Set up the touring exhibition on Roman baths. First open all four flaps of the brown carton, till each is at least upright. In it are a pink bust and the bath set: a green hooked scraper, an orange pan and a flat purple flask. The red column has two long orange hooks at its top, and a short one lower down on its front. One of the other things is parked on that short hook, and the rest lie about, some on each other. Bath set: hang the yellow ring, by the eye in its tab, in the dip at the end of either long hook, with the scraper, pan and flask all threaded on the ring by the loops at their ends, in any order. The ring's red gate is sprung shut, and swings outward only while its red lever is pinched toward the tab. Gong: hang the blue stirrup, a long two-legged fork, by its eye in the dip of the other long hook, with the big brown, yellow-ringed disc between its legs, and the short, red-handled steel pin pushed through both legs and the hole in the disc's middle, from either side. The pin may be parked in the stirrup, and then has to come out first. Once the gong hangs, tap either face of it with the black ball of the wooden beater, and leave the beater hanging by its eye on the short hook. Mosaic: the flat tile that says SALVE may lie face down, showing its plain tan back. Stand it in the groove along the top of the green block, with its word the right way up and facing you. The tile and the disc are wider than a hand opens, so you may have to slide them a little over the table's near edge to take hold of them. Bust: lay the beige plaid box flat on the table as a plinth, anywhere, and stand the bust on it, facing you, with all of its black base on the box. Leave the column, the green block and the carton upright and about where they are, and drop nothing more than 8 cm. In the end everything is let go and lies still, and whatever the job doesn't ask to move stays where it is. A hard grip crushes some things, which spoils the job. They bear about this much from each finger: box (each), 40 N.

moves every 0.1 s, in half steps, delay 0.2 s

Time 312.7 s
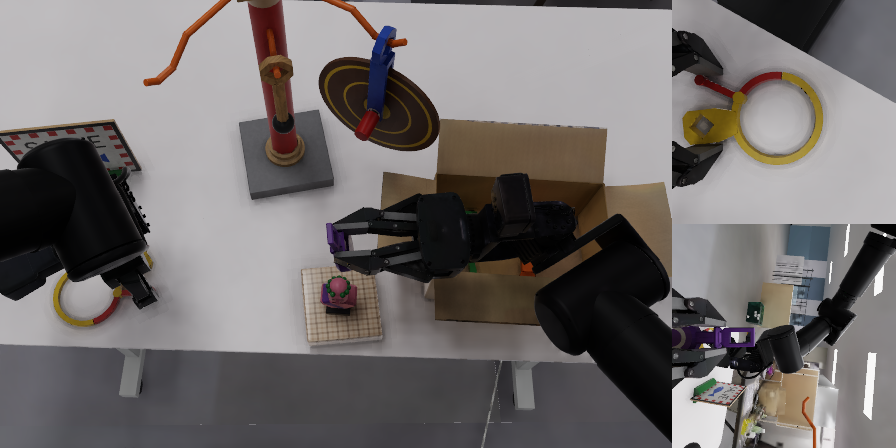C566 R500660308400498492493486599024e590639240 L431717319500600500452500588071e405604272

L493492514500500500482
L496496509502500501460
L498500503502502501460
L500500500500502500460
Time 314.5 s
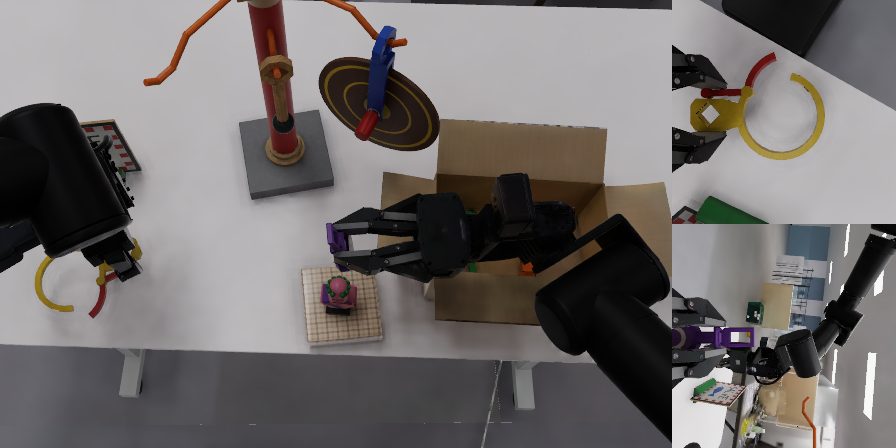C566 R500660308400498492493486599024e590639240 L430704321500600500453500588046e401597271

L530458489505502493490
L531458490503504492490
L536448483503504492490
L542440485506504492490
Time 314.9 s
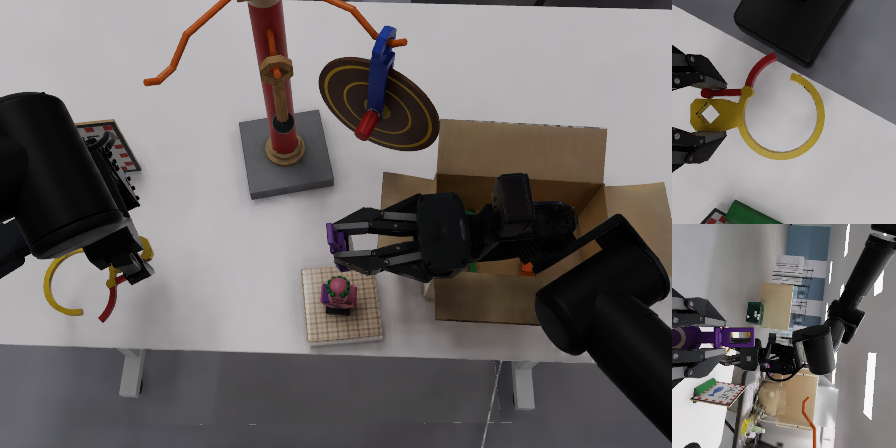C566 R500660308400498492493486599024e590639240 L438694317506600502454501589046e397593268

L528458490505502493490
L532460493505502493490
L540452488505502493490
L550442488506504492490
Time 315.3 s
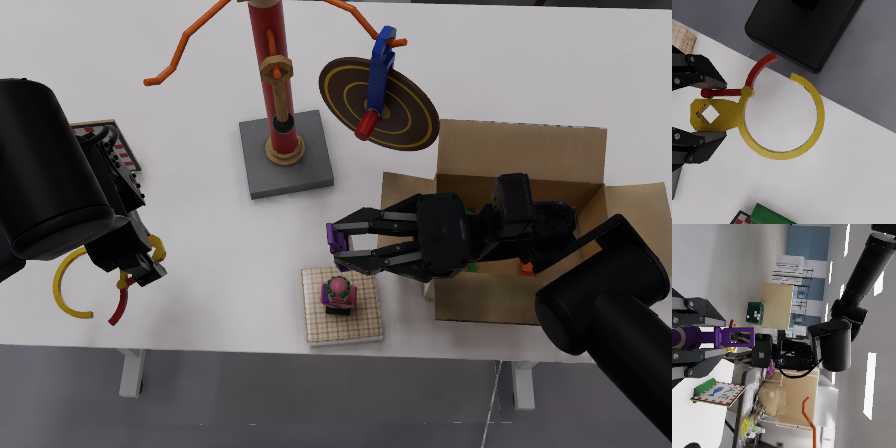C566 R500660308400498492493486599024e590639240 L444685314510599504456501590046e394590267

L533460494505504493490
L534462496505504493490
L542454492503502492490
L552444494505504489490
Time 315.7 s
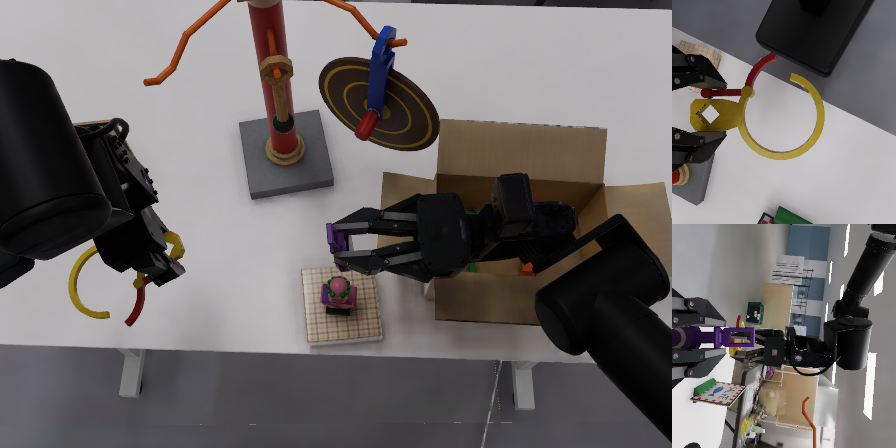C566 R500660308400498492493486599024e590639240 L452676311515599506458501591046e394588266

L536462498505502493490
L536464498505502493490e506478509
L548456497505504493490e511474512
L554448498506504492490
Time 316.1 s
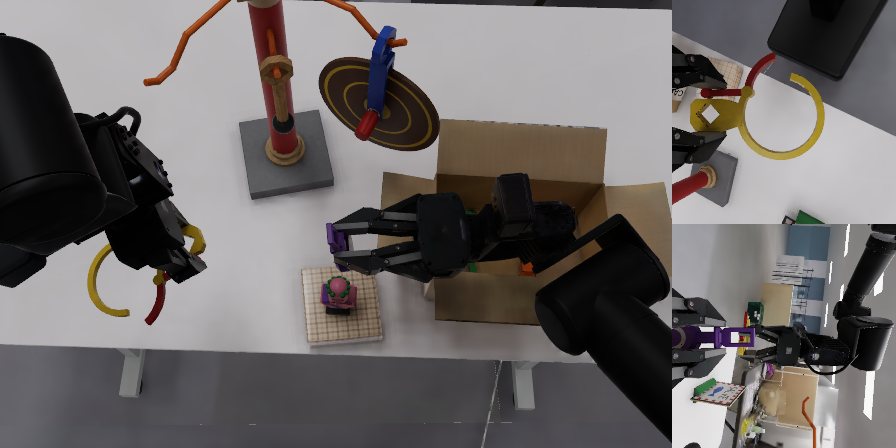C566 R500660308400498492493486599024e590639240 L460668310521597508459502591046e394586267

L537464499505502493490
L538466502505502493490
L550460498505504493490
L558450501507504490490
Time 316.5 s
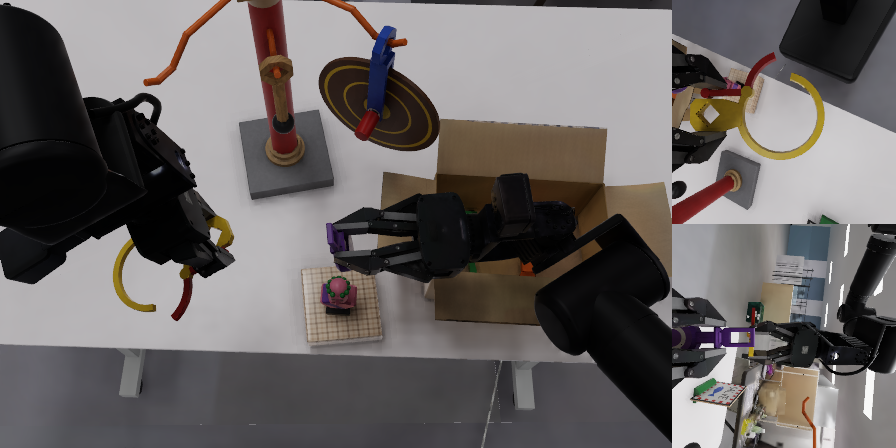C566 R500660308400498492493486599024e590639240 L469659309526596510460501592046e396582269

L538466502505502493490e510474510
L541468504505502493490e514474512
L551464503505504493490
L562456506505504489490
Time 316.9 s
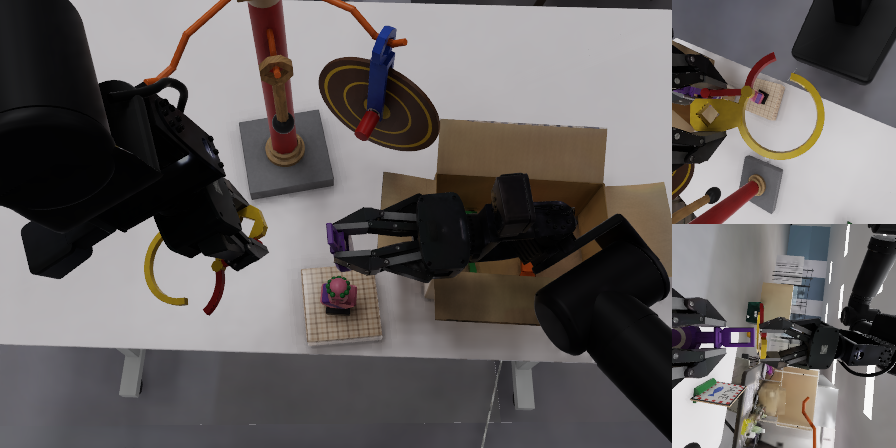C566 R500660308400498492493486599024e590639240 L479652308532594512463501593046e399579272

L542470507503502492490
L542474509505502493490
L555470511506502492490
L565462511505504489490
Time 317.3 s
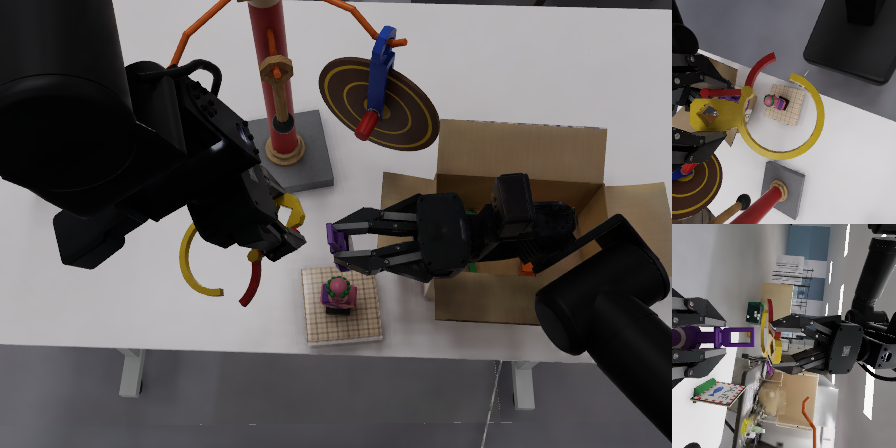C566 R500660308400498492493486599024e590639240 L489645308537592513465501594046e403576275

L544474510503502492490
L545476512504502491490
L557472512505502489490
L567468512505504489490
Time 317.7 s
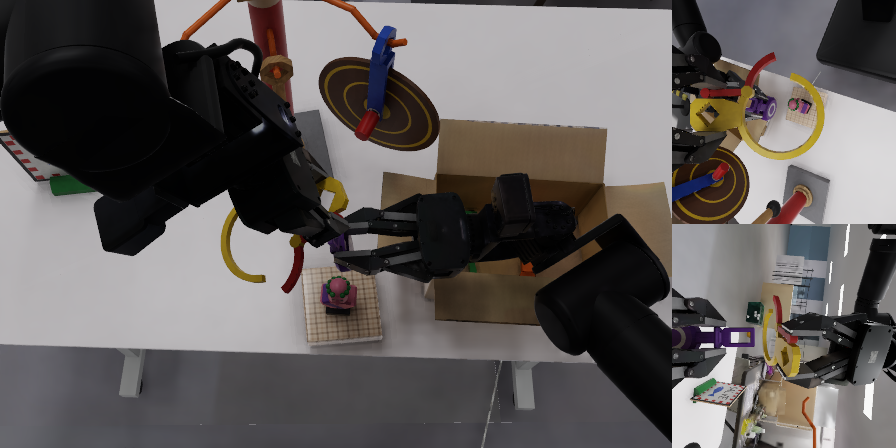C566 R500660308400498492493486599024e590639240 L500640310543589514467501594046e408575278

L546478510505502493490
R500482490497494493490 L520490506
R498464482496488485490 L502498504
R498466489500492490490 L501498503
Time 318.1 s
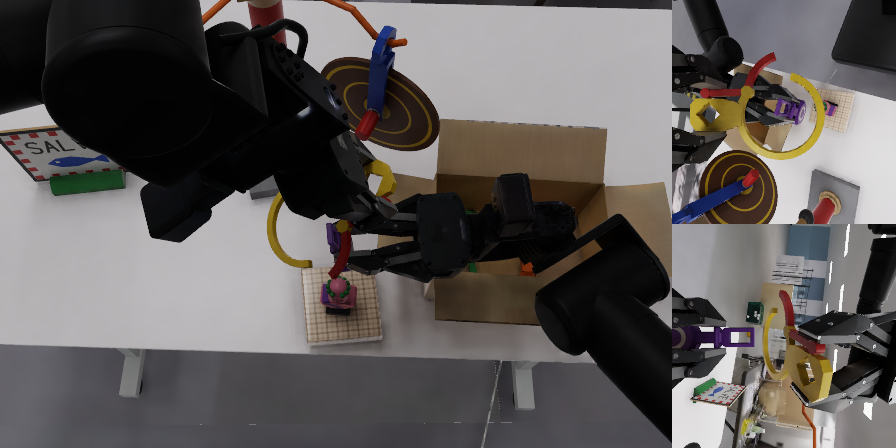C566 R500660307400499492492488599024e591639240 L510635311548586516469500595046e413574281

R492468490501496496490 L501498503
R489474488498496496490 L501498503
R491468492501494496490 L501498503
R492478490
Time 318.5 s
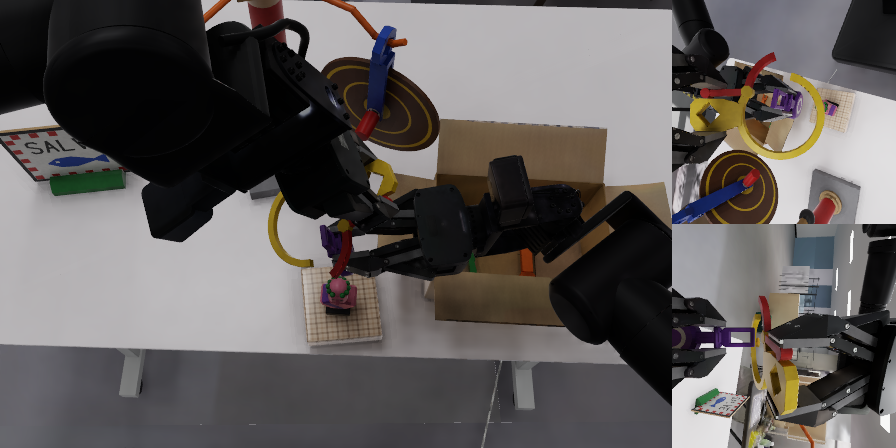C566 R498653304401506486486491599024e597635240 L510635312548586516469500595046e413574281

R493484488503500499490
R495492487
R499500484
R499504484500502500490
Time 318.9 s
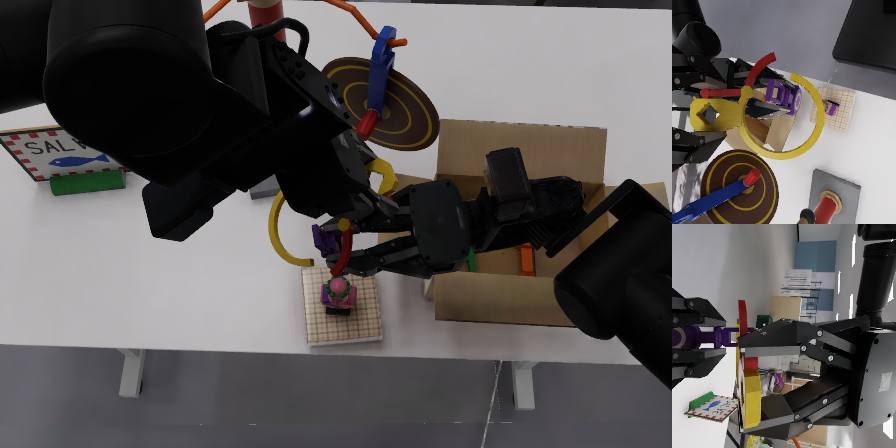C566 R497650303401507486485490598024e599634240 L510635312549586516469500595046e413574281

R500504486
R500502486
R501502491
R501502496
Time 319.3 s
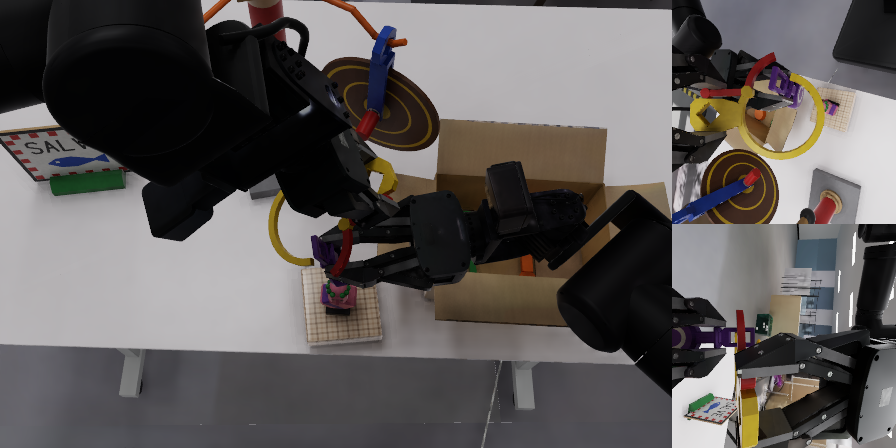C566 R497650300401507487486490598024e601634238 L510635312549586516469500595046e413574281

hold
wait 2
R498502496
R498504492501498498490
R496506492504500498490
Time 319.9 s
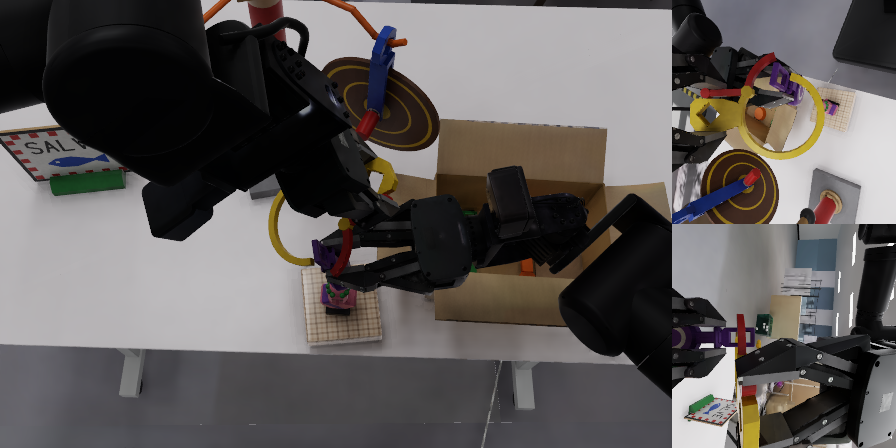C566 R497650299401507486486490598024e601634237 L510635312549586516469500595046e413574281

R492506497504506501490
R488506499503508502490
R488508499504508501490
R484506501511516502490
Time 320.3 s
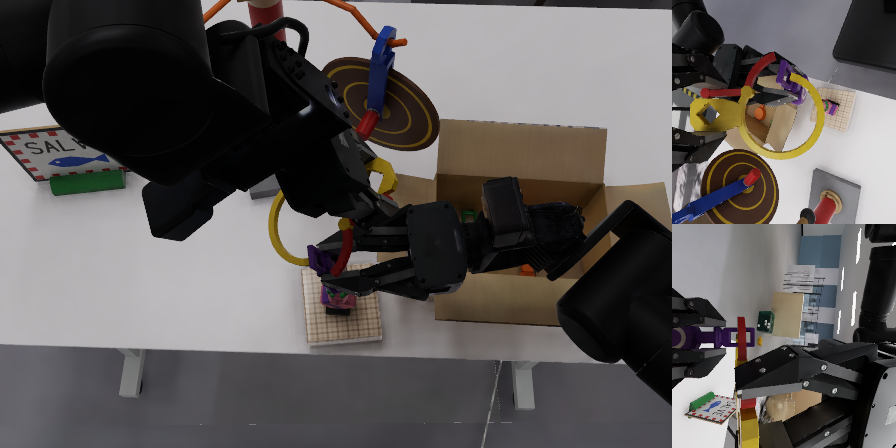C566 R496651299401507489488487598024e601634236 L510635312549586516469500595046e413574281

R483506500514524505490
R484508501514526505490
R486508503514526505490
R492504502508514503490
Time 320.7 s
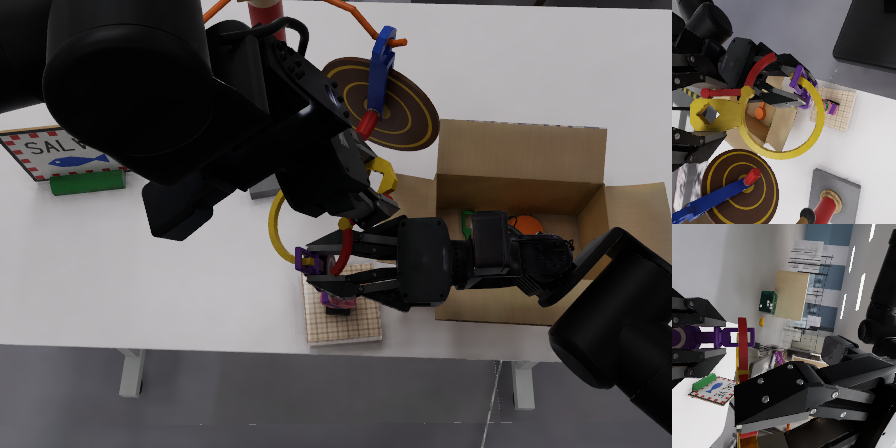C566 R493653300400506504502479598024e601636232 L510635312549586516469500595046e413574281

R493502500506512502490
R492502509511518502490
R491502503509516504490
R491502506508518503490
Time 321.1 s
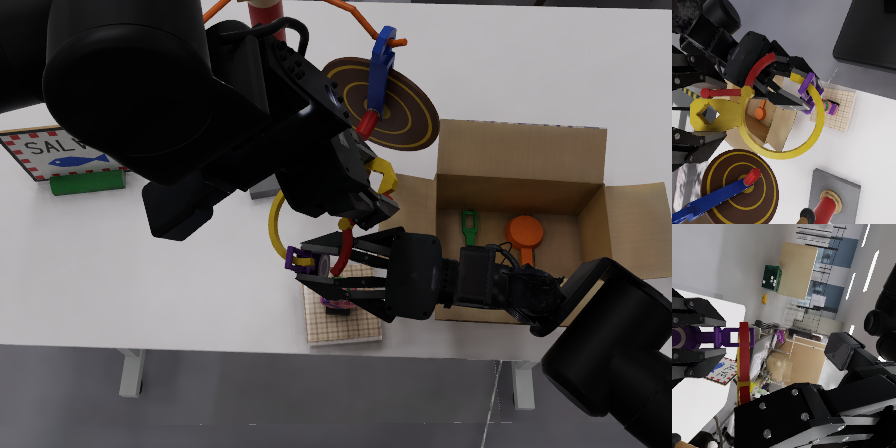C566 R491654301402503520518470594024e601639228 L510635312549586516469500595046e413574281

R489500509511520502490
R488502507509516501490
R493500503503508502490
hold
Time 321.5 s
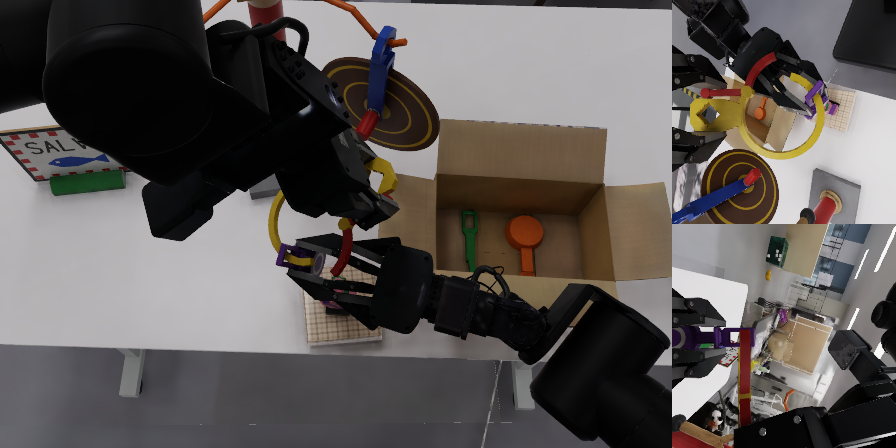C566 R489655302405501531529465589024e600641225 L510635312549586516469500595046e413574281

hold
hold
hold
R500498500500500500522
R500500500500500500522
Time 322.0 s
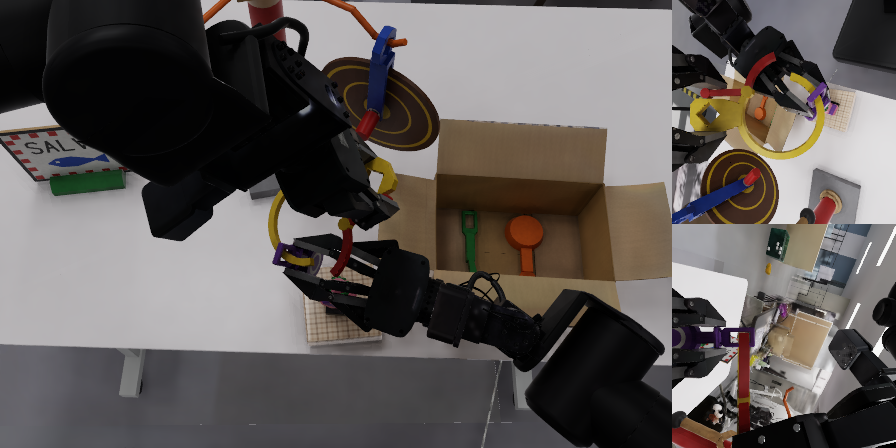C566 R489655303406500533531465588024e599641224 L510635312549586516469500595046e413574281

R500500500500500500519
R500500500500500500505
hold
hold
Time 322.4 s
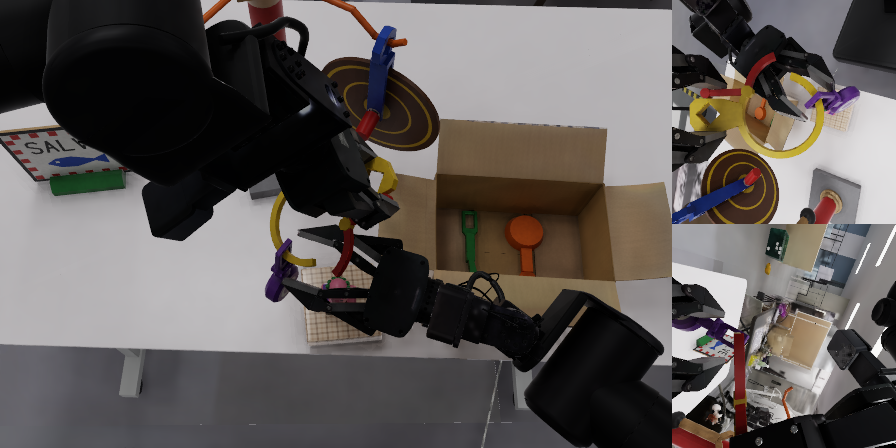C566 R489655302406500533531465588044e599641224 L510635312549586516469500595046e413574281

hold
R528504490
R557506483
R568512486502496494500
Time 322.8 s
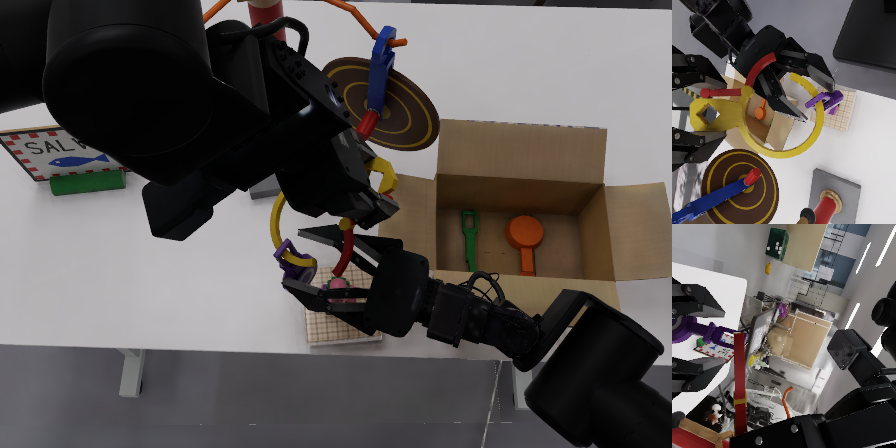C566 R490654302406499533531464588044e601640223 L510635312549586516469500595045e413574281

R560512490505492489500
R554512503508488481500
R551514513510484475500
R549510521514482473500
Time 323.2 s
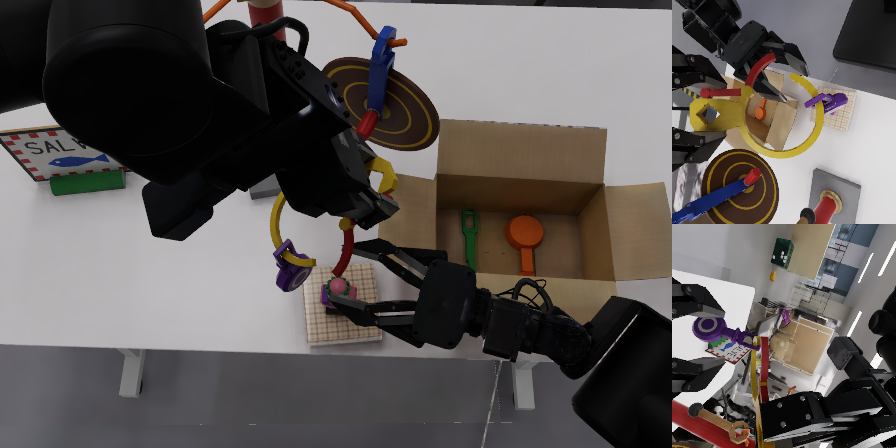C566 R501657299404504529525461589044e607637221 L510635312549586516469500595045e413574281

R547512523515480471500
R546512524516480470500
R546512524516480470500
R546512522513478470495
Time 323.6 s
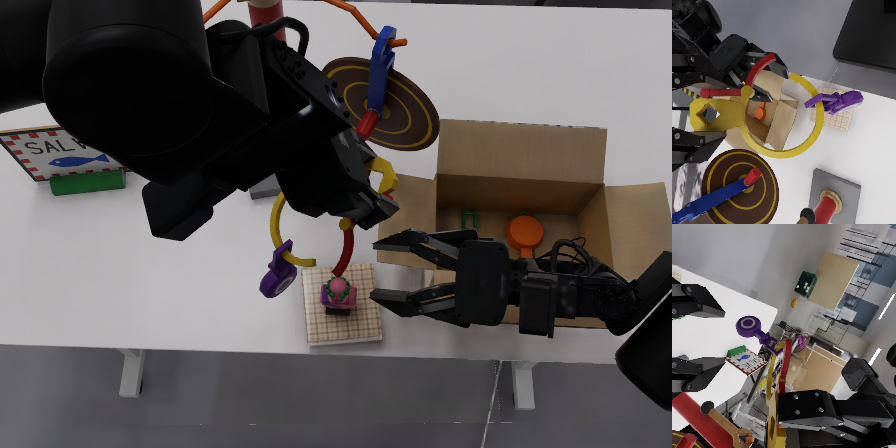C566 R512661302404524514500449586044e611630227 L510635312549586516469500595045e413574281

R546514522513480470495
R545512523515480471495
R546512522513478470500
R545512523513480470500
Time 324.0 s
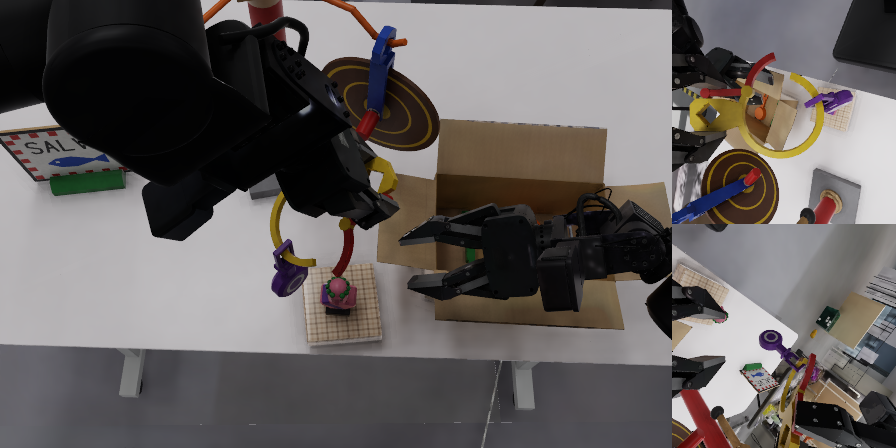C566 R520664305409541503478445580040e612626233 L510635312549586516469500595045e413574281

R543512522515480471500e489488531
R543512519515478471500e486488531
R542508524514480473500
R544508525515480471495
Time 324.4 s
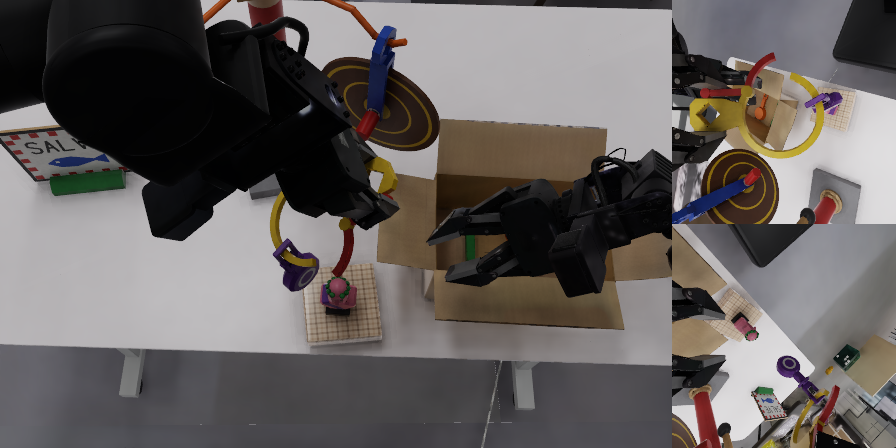C566 R529668308421561494453445569039e611623240 L510635312549586516469500595045e413574281

R543512522513478470495
R543512522513478470495
R543512522515480471500
R544510520514480473500
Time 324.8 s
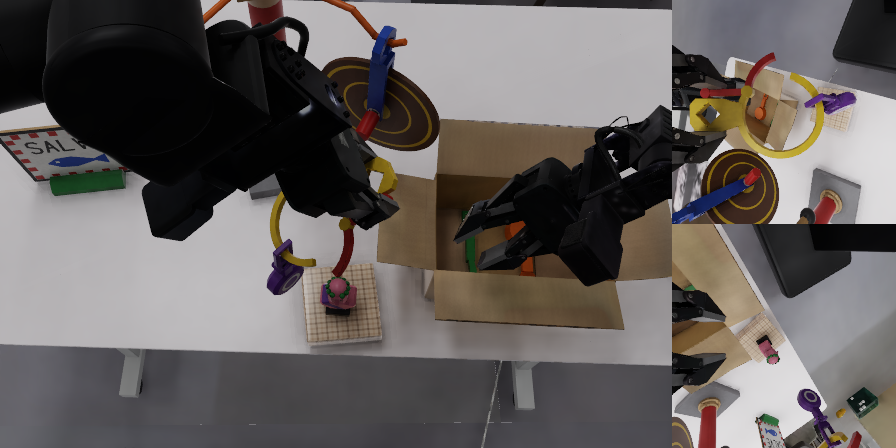C566 R539671311437577489432452555035e608619247 L510635312549586516469500595045e413574281

R544512520512478472500
R543512522513478470500
R541510521513478470500
R544510520513478470495
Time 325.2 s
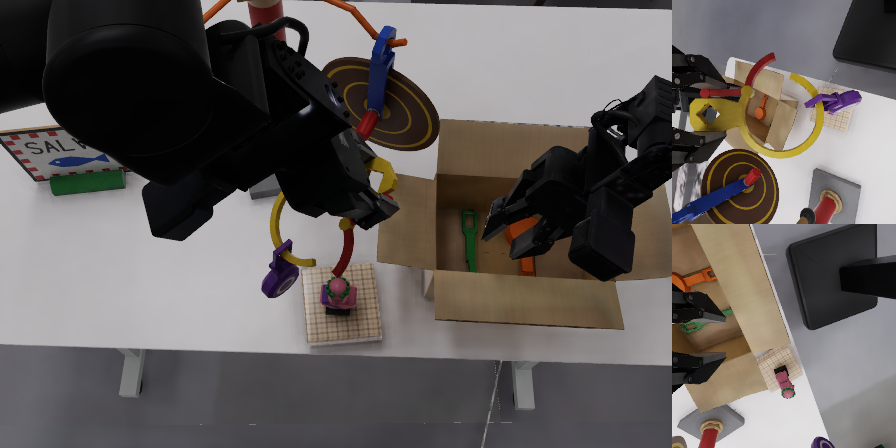C566 R548675315457589489415464538033e605615253 L510635312549586516469500595045e413574281

R544510520513478470495
R543512519512480472495
R543512519512480472500
R536520518512480475500
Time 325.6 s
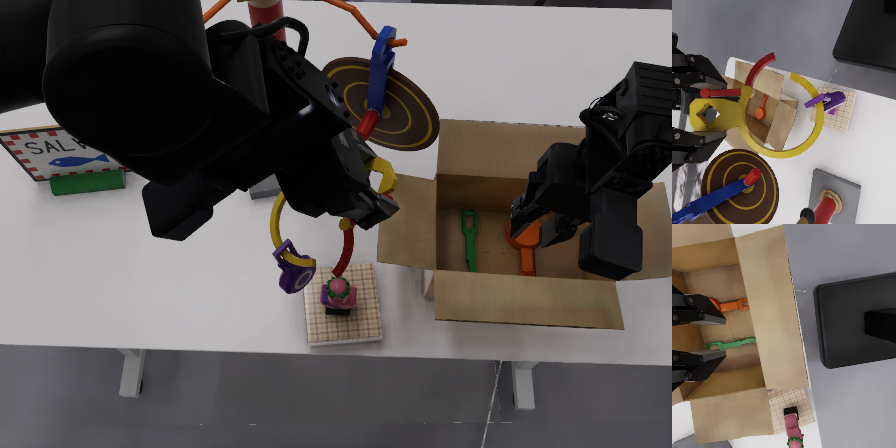C566 R559678319482598493403483519028e602611259 L510635312549586516469500595045e413574281

R530526516510482478500
R520542509506488487500
R510550507505494493500
R504542501
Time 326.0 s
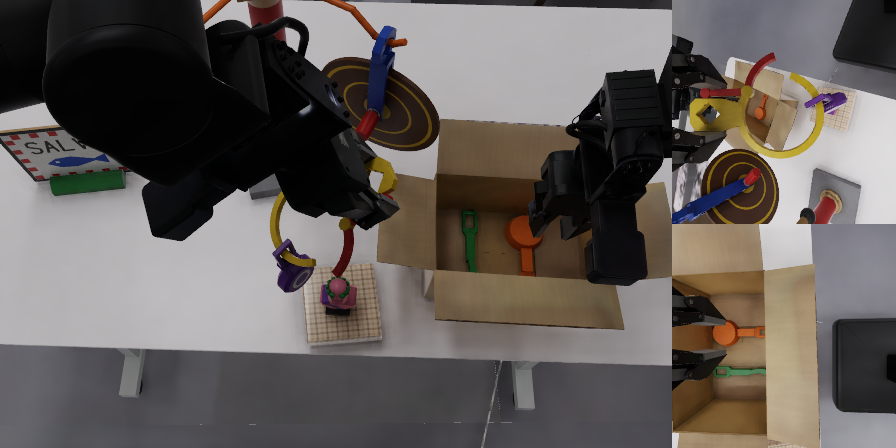C566 R565683322497600499400497507027e599610261 L510635312549586516469500595045e413574281

R499536497
R501532498
R499530497
R499522497
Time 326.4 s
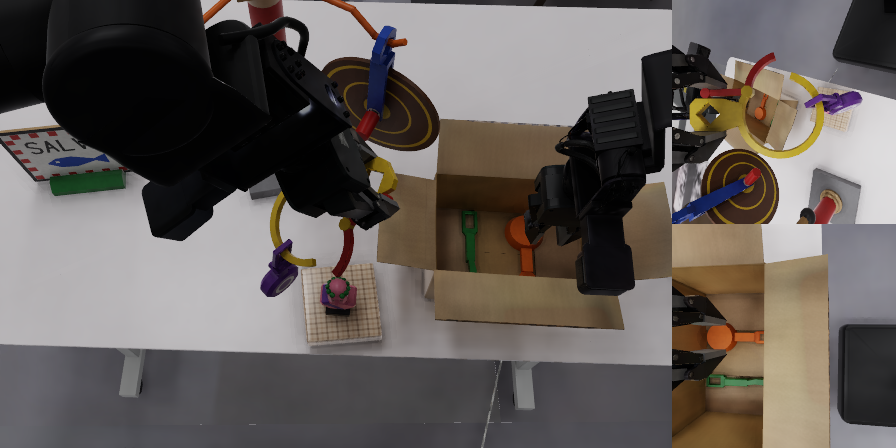C566 R567692323499600500400499505027e597612262 L510635312549586516469500595045e413574281

R499518497
R499516497
R498516499
R500518500
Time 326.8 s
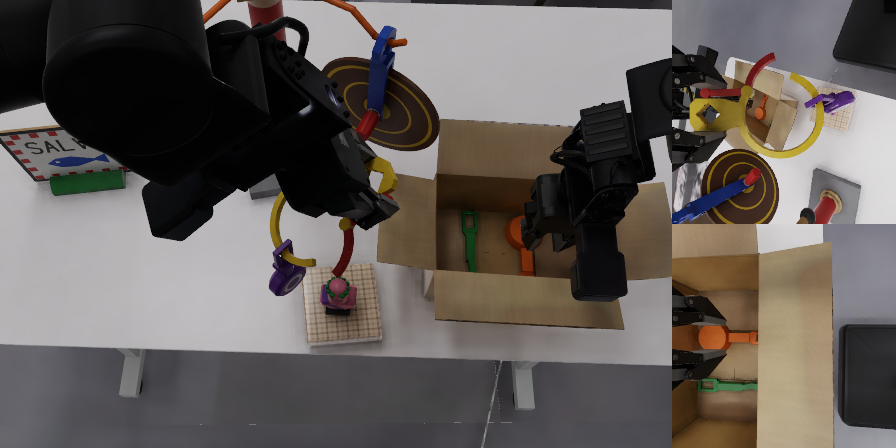C566 R566696323499600500400499505027e595613262 L510635312549586516469500595045e413574281

R500516500
R501510498
R499504497
hold
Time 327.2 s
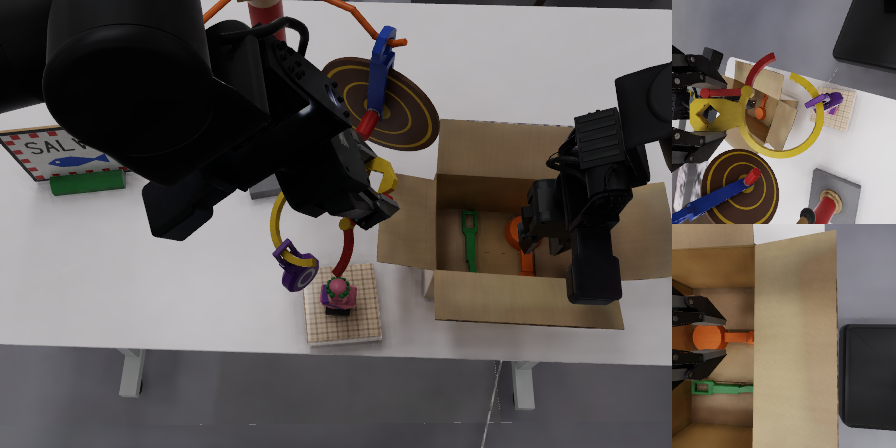C566 R566699323499600500400499505027e594613262 L510635312549586516469500595045e413574281

hold
hold
hold
hold
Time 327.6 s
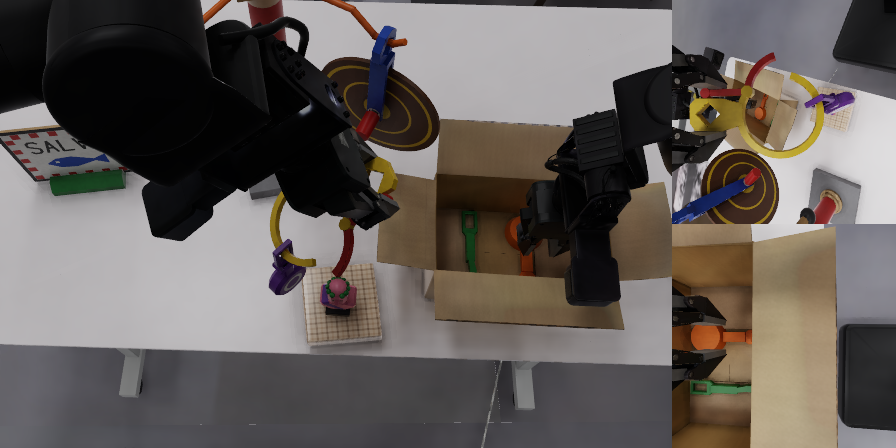C566 R566699322499600500400499505027e594614262 L510635312549586516469500595045e413574281

hold
hold
hold
hold
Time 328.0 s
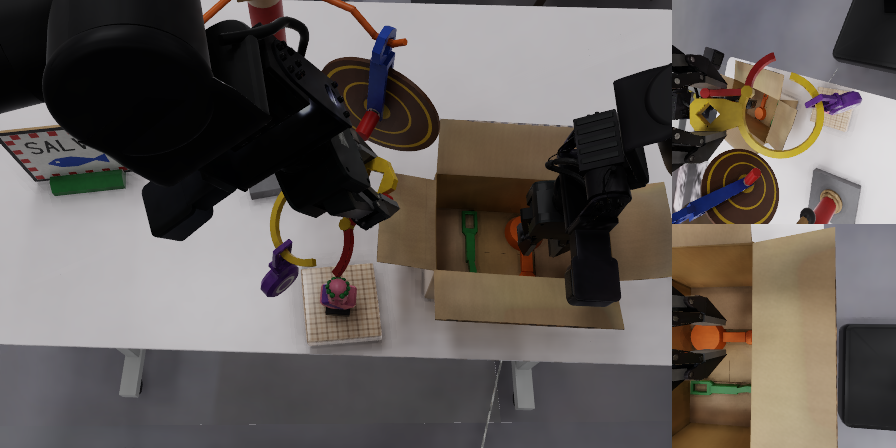C566 R566699322499600500400499505027e594614262 L510635312549586516469500595045e413574281

hold
hold
hold
hold
